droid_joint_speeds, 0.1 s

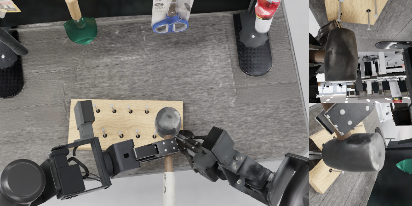R joints -24 -42 77 -84 -42 -9 -5, 404 -70 52, 59 65 -47, 74 -68 0, 2. L joints -16 25 -38 -78 96 47 -8, 371 -43 118, 19 -94 -30, -1 -31 95, 21. Camera 162 7 1112, 29 -3 -96, -11 -99 0

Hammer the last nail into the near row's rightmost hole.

[0.00, 0.01, 0.00, 0.02, 0.00, -0.02, 0.01, 1.00, 0.02, 0.00, -0.01, 0.00, -0.04, -0.04, -0.04, 1.00]
